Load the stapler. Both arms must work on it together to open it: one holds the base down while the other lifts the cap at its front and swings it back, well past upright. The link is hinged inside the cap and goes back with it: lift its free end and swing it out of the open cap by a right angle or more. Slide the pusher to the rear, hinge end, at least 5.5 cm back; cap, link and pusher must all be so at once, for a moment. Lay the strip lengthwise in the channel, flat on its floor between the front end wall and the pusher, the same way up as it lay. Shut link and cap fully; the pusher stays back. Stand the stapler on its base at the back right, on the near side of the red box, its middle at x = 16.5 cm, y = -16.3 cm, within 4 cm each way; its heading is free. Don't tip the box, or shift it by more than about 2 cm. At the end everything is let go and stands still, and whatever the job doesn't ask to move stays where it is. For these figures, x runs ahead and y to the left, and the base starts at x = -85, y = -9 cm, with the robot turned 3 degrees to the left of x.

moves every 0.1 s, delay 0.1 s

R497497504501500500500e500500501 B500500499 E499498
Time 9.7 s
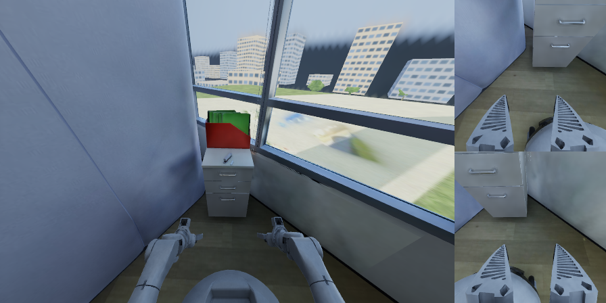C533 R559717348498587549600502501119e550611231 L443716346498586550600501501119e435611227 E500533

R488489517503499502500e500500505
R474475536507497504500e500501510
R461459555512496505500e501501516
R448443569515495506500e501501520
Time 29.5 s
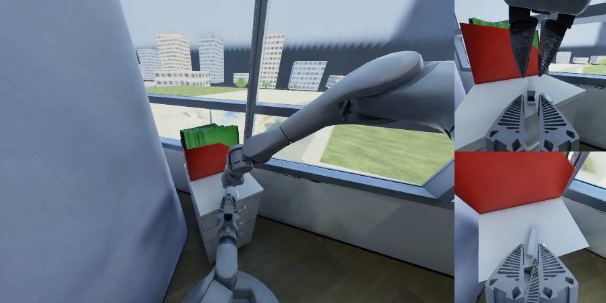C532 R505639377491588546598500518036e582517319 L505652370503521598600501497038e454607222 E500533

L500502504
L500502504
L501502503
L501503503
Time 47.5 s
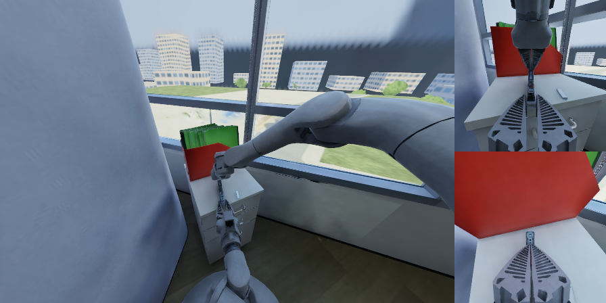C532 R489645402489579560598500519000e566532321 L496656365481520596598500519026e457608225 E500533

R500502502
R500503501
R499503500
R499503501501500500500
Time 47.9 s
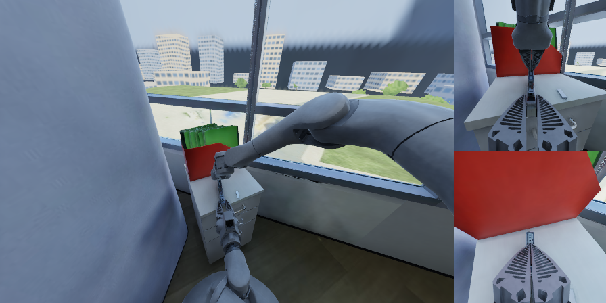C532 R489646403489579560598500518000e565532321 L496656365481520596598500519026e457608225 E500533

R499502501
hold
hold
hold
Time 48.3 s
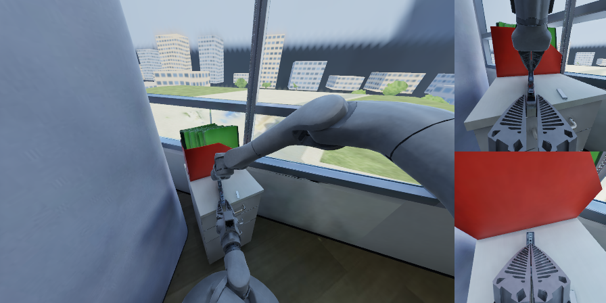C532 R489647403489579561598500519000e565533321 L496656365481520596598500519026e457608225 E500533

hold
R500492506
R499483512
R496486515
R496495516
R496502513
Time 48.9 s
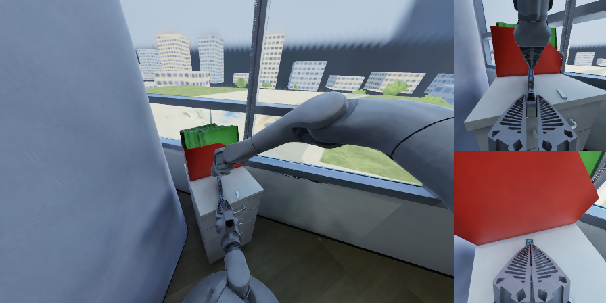C532 R489643409489578562598499519000e564533321 L496656365481520596598500519026e457608225 E500533

R496504508
R496508505
R496513503
R497514501
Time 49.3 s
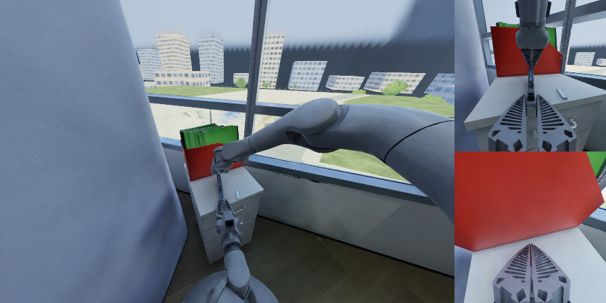C532 R488645413489578561598500518000e561536321 L496656365481520596598500519026e457608225 E500533

R499512499
R499510499
R500507495
R501504491
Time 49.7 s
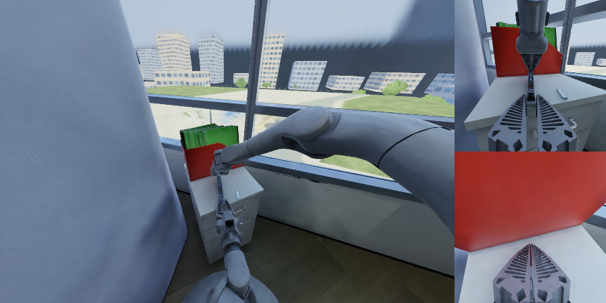C532 R487649413489578561598500518000e560539320 L496656365481520596598500519026e457608225 E500533

R501501493
R502499497
R501504502
R501509505
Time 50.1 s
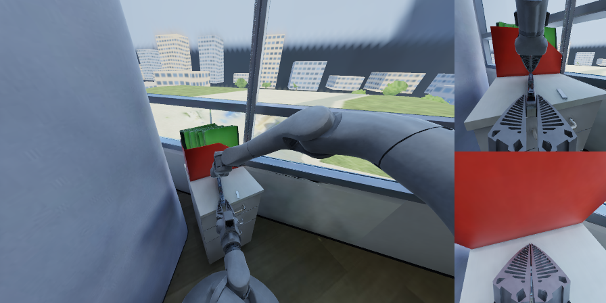C532 R487649412489578561598500518000e560540320 L496656365481520596598500519026e457608225 E500533

R499513506
R498511504
R499507498
R500504493
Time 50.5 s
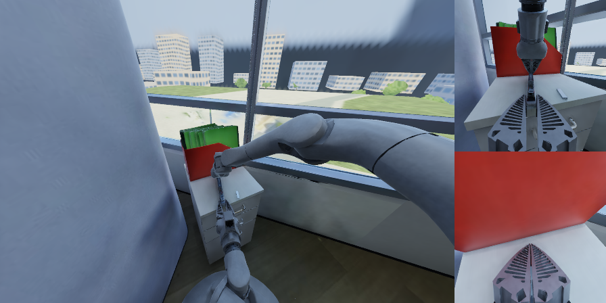C532 R487653414489578561598500518000e559542320 L496656365481520596598500519026e457608225 E500533

R500497492
R500492491
R501488488
R501484486
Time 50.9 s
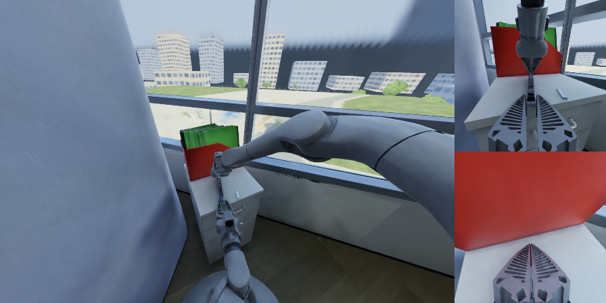C532 R488650413489578562598499519000e560539320 L496656365481520596598500519026e457608225 E500533

R502484484
R502484484
R502487483
R503488483
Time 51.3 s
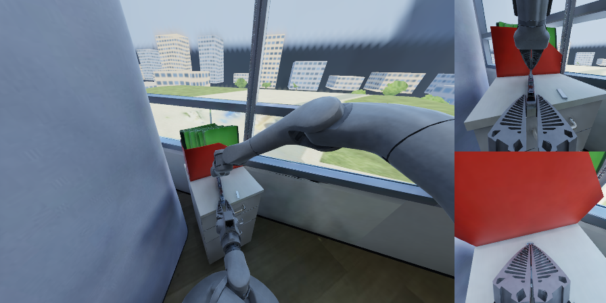C532 R488644407489578561598499519000e564533321 L496656365481520596598500519026e457608225 E500533

R503492483
R503494485
R503495489
R503497490
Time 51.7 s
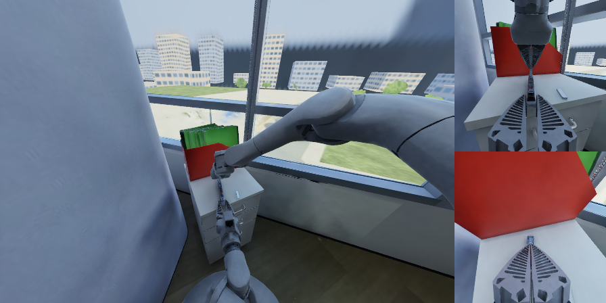C532 R489643401488579561598500519000e567529321 L496656365481520596598500519026e457608225 E500533

R504499489
R504499491
R502487500
R500477508
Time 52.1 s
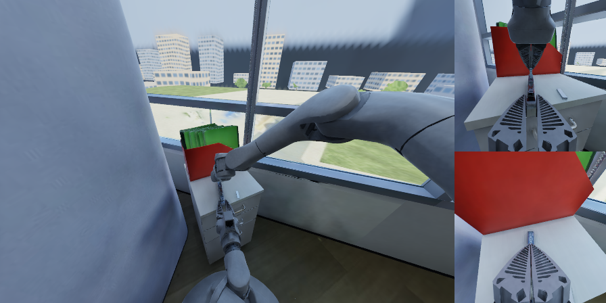C532 R490642397489579561598500519000e568528321 L496656365481520596598500519026e457608225 E500533

R500480501
R503489492
R503494486498501500500
R504494487e502486499
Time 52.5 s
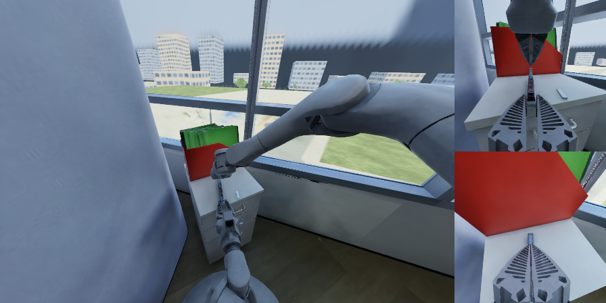C532 R490638395489579560598500519000e569524321 L496656365481520596598500519026e457608225 E500533

R503494490e501487499
R501494489
R501494487499500500500
R505495486
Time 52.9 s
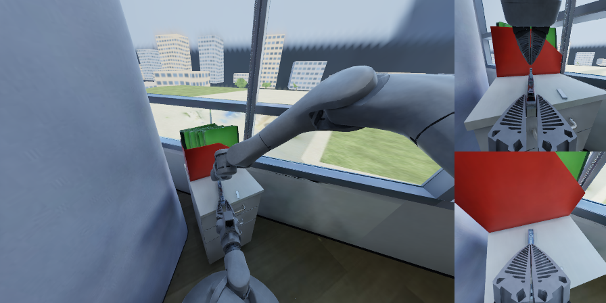C532 R491636390489580559598500519000e570521321 L496656365481520596598500519026e457608225 E500533

R505494487
R503495489499500500500
R503497489
R504500487498501500500
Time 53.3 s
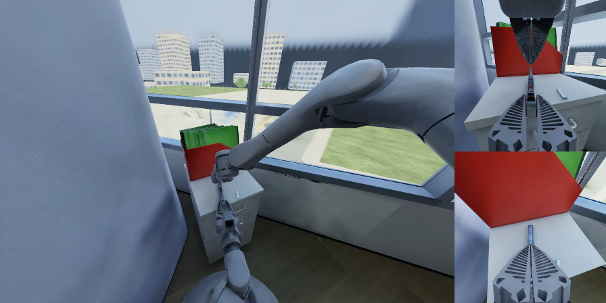C532 R492635385489581558598500519000e572519321 L496656365481520596598500519026e457608225 E500533

R504501486
R504501486498501500500e499492499
R503501486e499492499
R502500487
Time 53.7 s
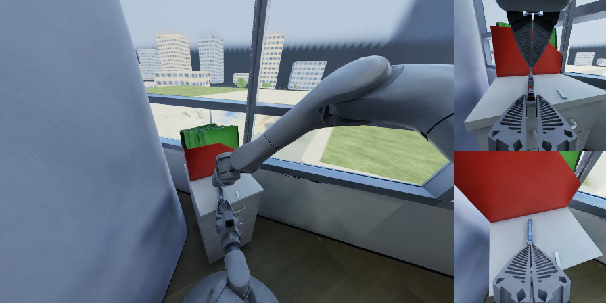C532 R493637379489582556598500518000e572517321 L496656365481520596598500519026e457608225 E500533

R503501486499500499500
R504504487
R503506488499500500500
R503508487
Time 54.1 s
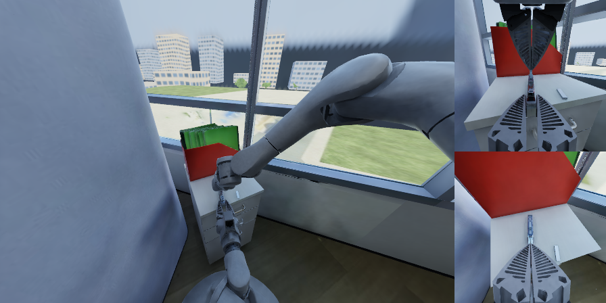C532 R494639374490583555598500518000e572517321 L496656365481520596598500519026e457608225 E500533

R502509487498500500500
R503509487
R503506491
R502509493e495500500
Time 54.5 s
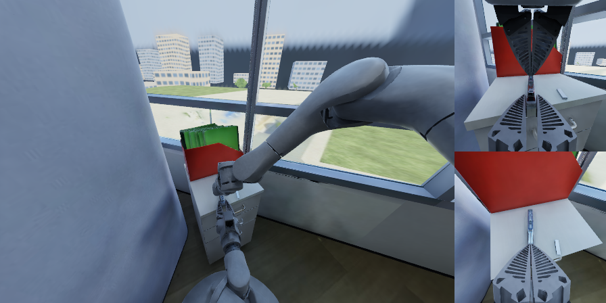C532 R495642370489584554598501519000e572518321 L496656365481520596598500519026e457608225 E500533

R501512494499500499500e494502501
R500514492
R501510494498500500500
R501510496
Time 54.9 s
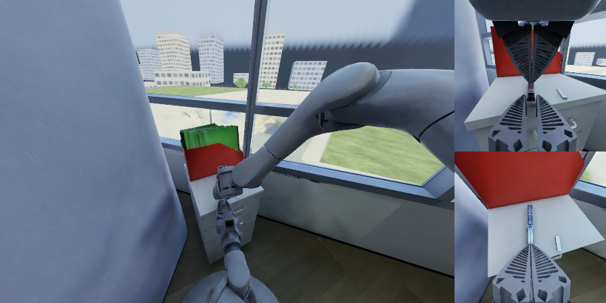C532 R495646368490584553598500519000e570520321 L496656365481520596598500519026e457608225 E500533

R501510498
R500510498
R499507499
R499505500
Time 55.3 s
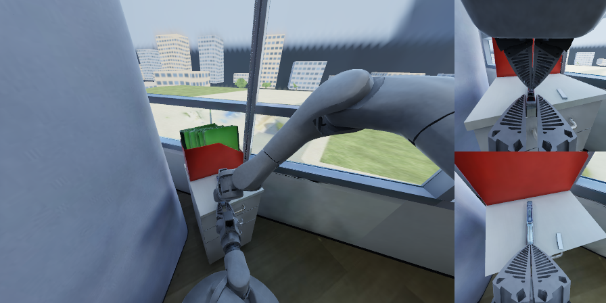C532 R496649368490585552598500519000e570522321 L496656365481520596598500519026e457608225 E500533

R499504500
R499503500
R500502502
R499502507
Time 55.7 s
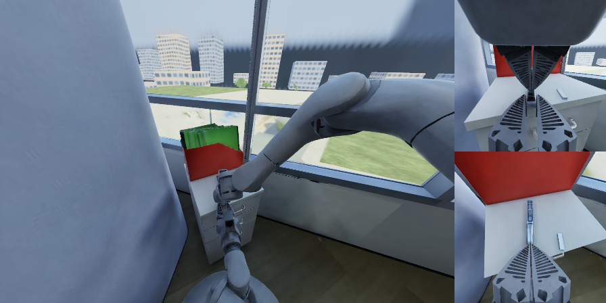C532 R495650369490584553598500519000e570523321 L496656365481520596598500519026e457608225 E500533

R498502511
R498502510
R499502509
R498502511
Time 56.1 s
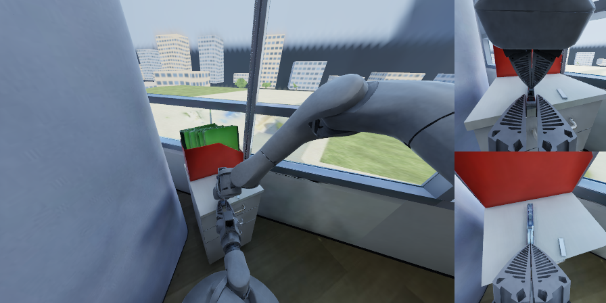C532 R494650374489584553598500519000e569524321 L496656365481520596598500519026e457608225 E500533

R498502512
R499502508
R499502508
R498502511
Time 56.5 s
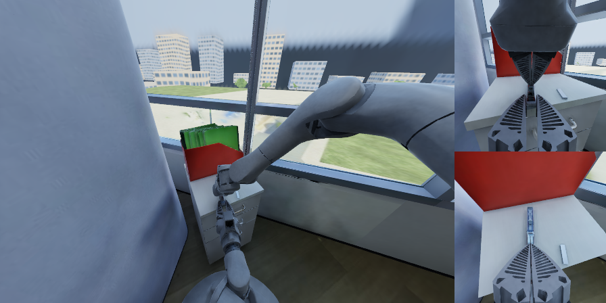C532 R494651379489584553598500519000e569525321 L496656365481520596598500519026e457608225 E500533

R498502511
R499502508e501509500
R499502507e502509500
R499502506
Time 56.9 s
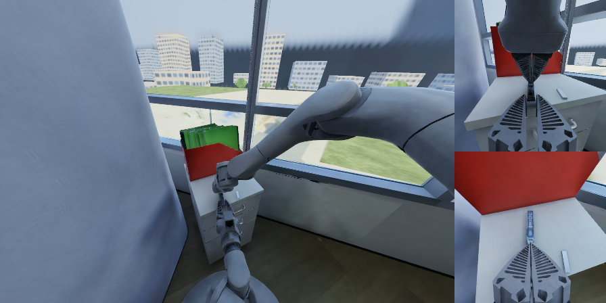C532 R493651383490584553598500519000e568527321 L496656365481520596598500519026e457608225 E500533

R500501504
R500501503
R500501503
R500501503
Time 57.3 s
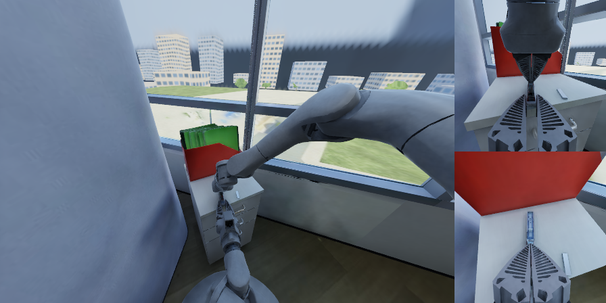C533 R492653385490585552598500519000e567529323 L495658367482520596598500518026e456609227 E500533

R500501503
R501495502
R502490501
R507482496502501501500
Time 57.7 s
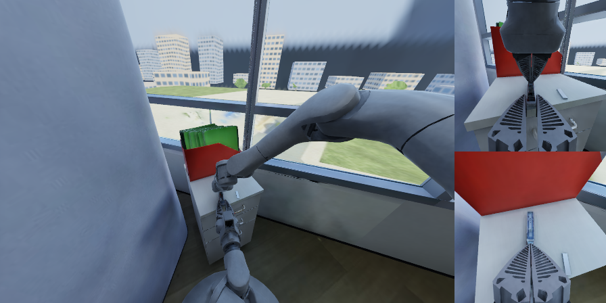C533 R492652385490585552598500519000e568528323 L495658367482520596598500519026e456609227 E500533

R510476490504501501500
R514483493503501500523
R515493498501501500523
R517498500500501500518
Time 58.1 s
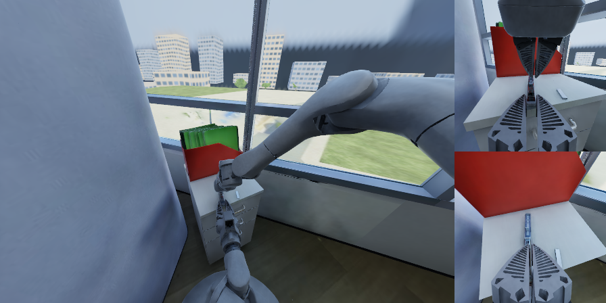C533 R496647382490583555598500518019e572524322 L495658367482520596598500518026e456609227 E500533

R515499499
R514499499500501500500
R510498500
R510498500
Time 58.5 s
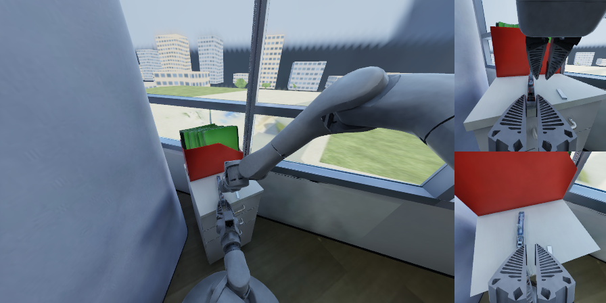C533 R502647381491583555599500517022e576522321 L495658367482520596598500518026e456609227 E500533

R512499499500501500500
R513499499
R512498500500502501500
R511498500
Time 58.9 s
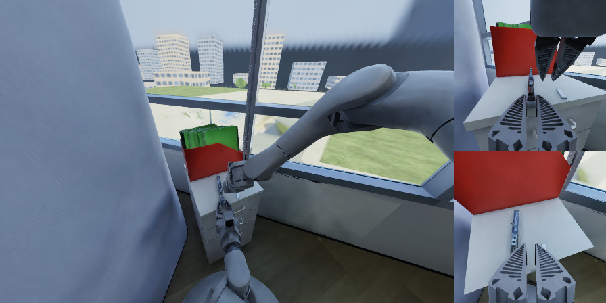C533 R507648380492583554599500515022e578521321 L495658367482520596598500518026e456609227 E500533

R509499500e503493499
R507499500e501493500
R506498499
R507498499
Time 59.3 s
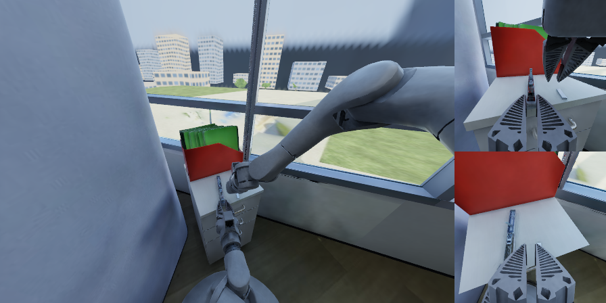C533 R510648379492583555599500515022e580520320 L495658367482520596598500518026e456609227 E500533

R507498500
R505498501500501500500
R505499500
R505499500
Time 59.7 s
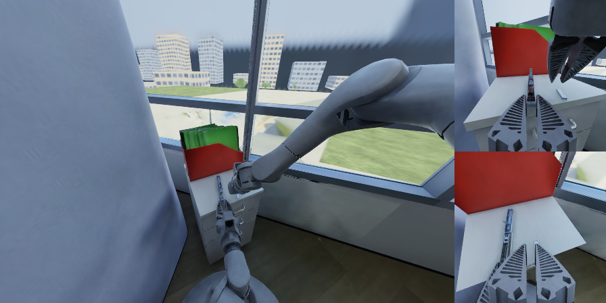C533 R512648379492584554599500514022e582519320 L495658367482520596598500518026e456609227 E500533

R506499500
R504498501
R504498501
R503498501
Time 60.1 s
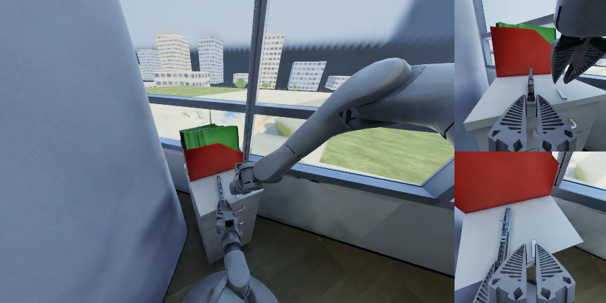C533 R514648378493584554599500514022e583519320 L495658367482520596598500518026e456609227 E500533

R502498501
R502498501
R502498501
R502498501
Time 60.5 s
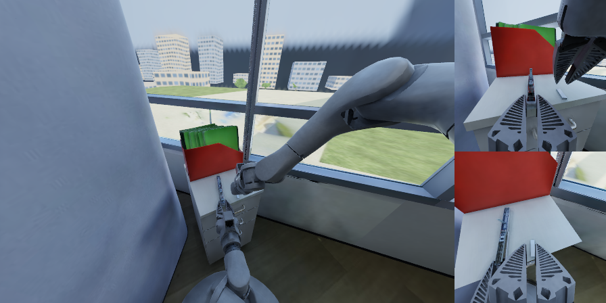C533 R516648378493584554599500514022e583518319 L495658367482520596598500518026e456609227 E500533

R502498501500501500500
R502498501
R503499501
R503499500
R504499500
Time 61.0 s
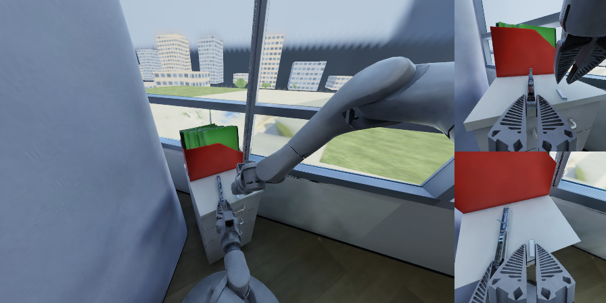C533 R516648378493584554599500513022e584518319 L495658367482520596598500518026e456609227 E500533

R504498501
R503498501
R501498501
hold
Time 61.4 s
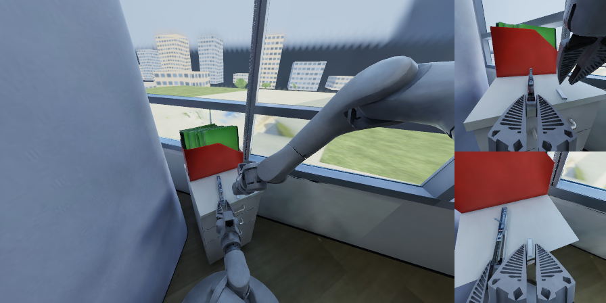C533 R518649378493584554599500513022e584518319 L495658367482520596598500518026e456609227 E500533

R500498501
hold
hold
hold
hold
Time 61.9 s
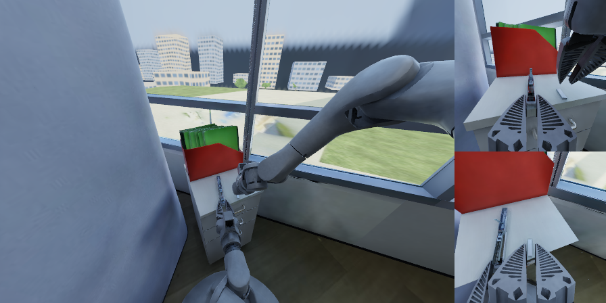C533 R518648378493584554599500513022e585518319 L495658367482520596598500518026e456609227 E500533

hold
R500505500
R500509500
R499512499
R499511499
R499511499
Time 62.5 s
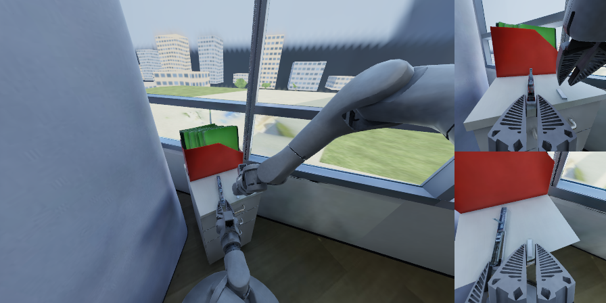C533 R517650379493583555599500513022e584519319 L495658367482520596598500518026e456609227 E500533

R500510499499499500500
R500509498
R500509498
R500509498
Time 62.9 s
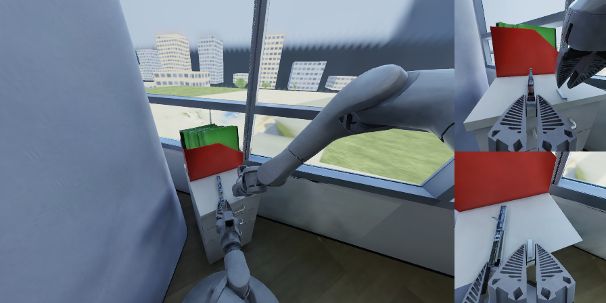C533 R517653379493584554599500513022e584521320 L495658367482520596598500518026e456609227 E500533

R499508498
R499507498
R499507498
R500506498500499500500
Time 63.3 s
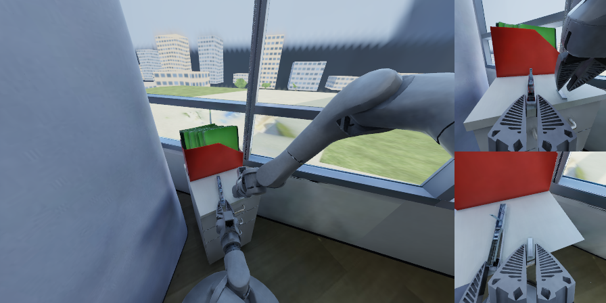C533 R517654379493584554599500513022e583522320 L495658367482520596598500518026e456609227 E500533

R500506499
R500506498
R499506498
R499506499
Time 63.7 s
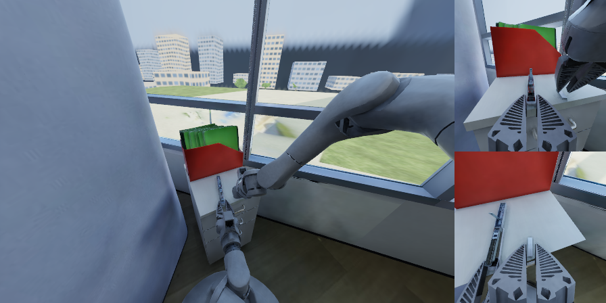C533 R517655379492583555599500514022e583523320 L495658367482520596598500518026e456609227 E500533

R500505499
R500505498
R500506498
R499506498
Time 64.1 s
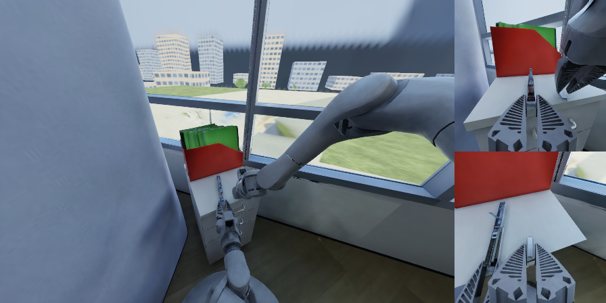C533 R517656379492583555599500514022e583524320 L495658367482520596598500518026e456609227 E500533

R499506499
R500505499
R500505499
R500505499
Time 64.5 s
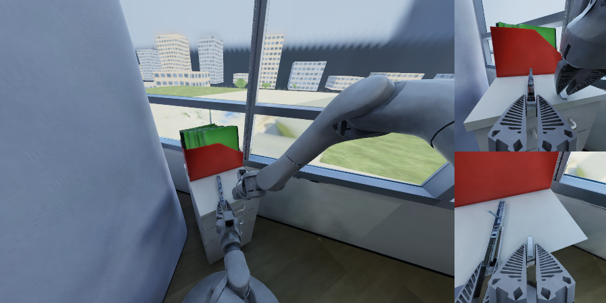C533 R517657379492583555599500514022e583525320 L495658367482520596598500518026e456609227 E500533

R499504499
R499503498
R500503498
R500503498
R500503498
R500502499
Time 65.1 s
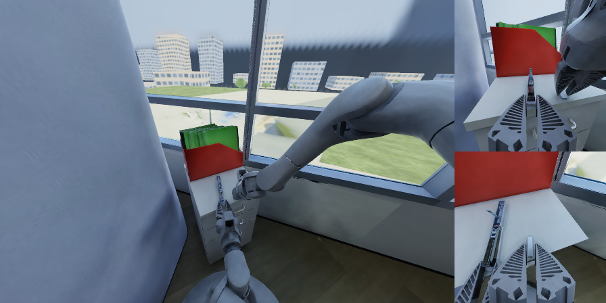C533 R517658379492583554599500514022e583525320 L495658367482520596598500518026e456609227 E500533

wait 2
R500502500
R500502500
R500502499500500500485
R500501500500500500485
R500501500500500500495
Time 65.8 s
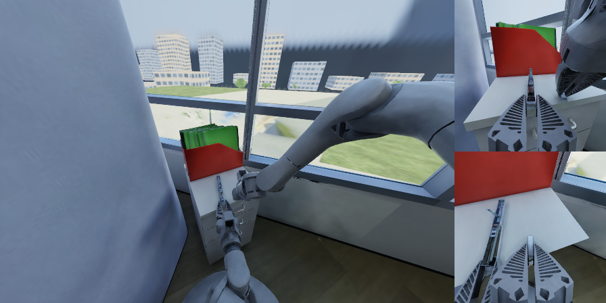C533 R517658378492584554599500514010e583525320 L495658367482520596598500518026e456609227 E500533

hold
hold
hold
R500492500
R500483500
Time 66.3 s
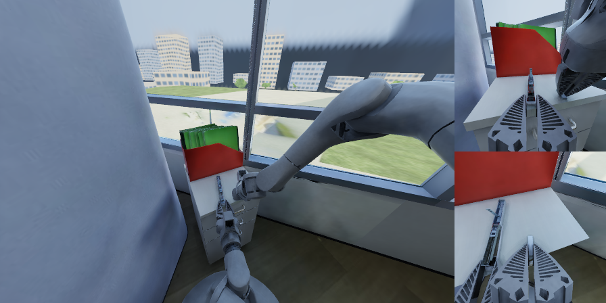C533 R517658378492584554599500515010e583524320 L495658367482520596598500518026e456609227 E500533

R501471502
R501464502
R495475501499500500500
R489488500498500500500
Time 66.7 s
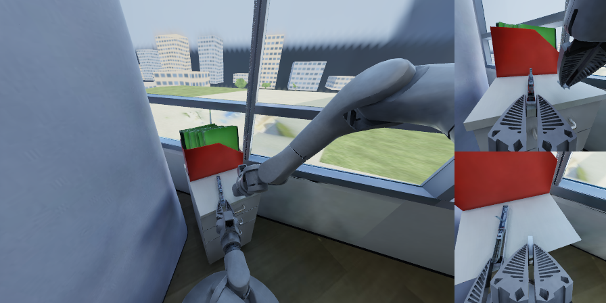C533 R516648377492584553599500515010e584518319 L495658367482520596598500518026e456609227 E500533

R487496499497500499500
R487498498
R487499497497500499500
R490500497
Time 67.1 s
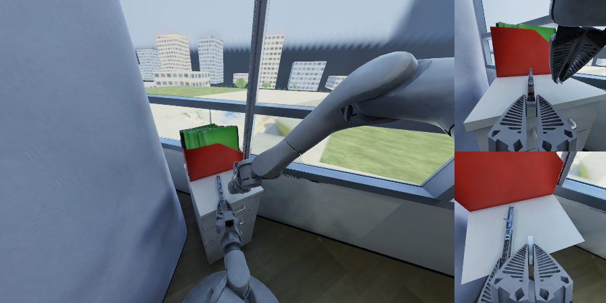C533 R511647376492586551599500515010e581517320 L495658367482520596598500518026e456609227 E500533

R490500497498500500500
R488501495497500500500
R486500495496499499500
R487500496497499499500e495508503
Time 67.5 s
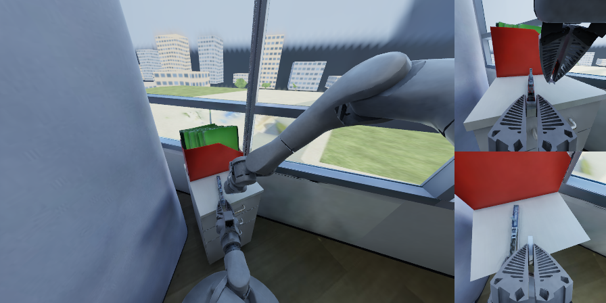C533 R506647375492588547599500516010e579518320 L495658367482520596598500518026e456609227 E500533

R487500496497500499500e497510502
R491502496
R492501496498500500500
R491501496497500500500
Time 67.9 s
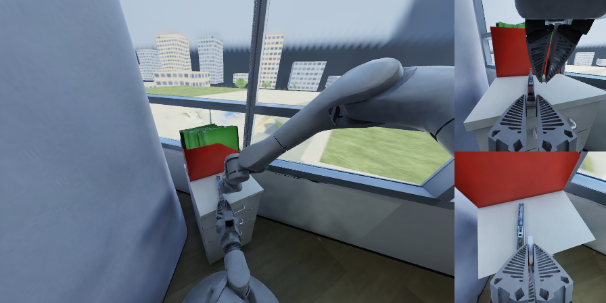C533 R501647374492589545599500517010e576520321 L495658367482520596598500518026e456609227 E500533

R491500497
R492500497498500499500
R493500496
R493500497498500500500e499507501
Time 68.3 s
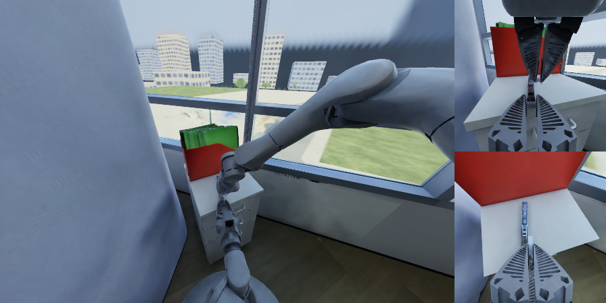C533 R498646373493590543598500517010e574521322 L495658367482520596598500518026e456609227 E500533

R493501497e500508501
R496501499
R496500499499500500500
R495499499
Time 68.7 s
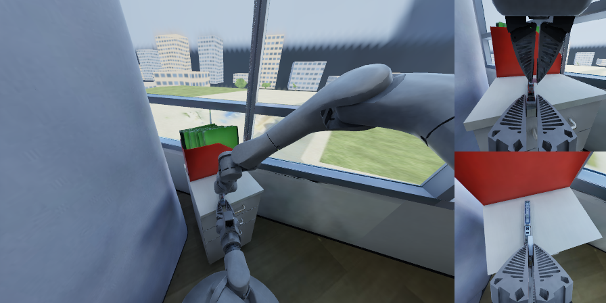C533 R496647372492591542598500517010e574523322 L495658367482520596598500518026e456609227 E500533

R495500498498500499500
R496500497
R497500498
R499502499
